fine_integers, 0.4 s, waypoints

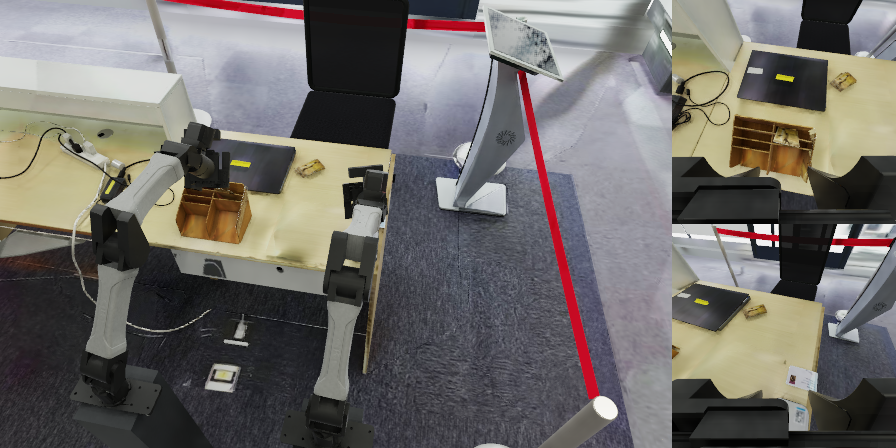R 614 -235 117, 79 26 -56, 32 -95 1, 70. L 552 190 188, 62 10 -78, 17 -99 1, 72. Camera -300 -329 1087, 65 12 -75, 18 -98 0
61379,-23471,11683,-26161,-4356,-13976,6989,55192,19015,18753,-29090,-2552,-10192,7245

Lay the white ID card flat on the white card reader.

63899,-26714,9137,-25589,-5494,-13221,6964,54775,19101,18451,-29116,-2507,-9956,7366
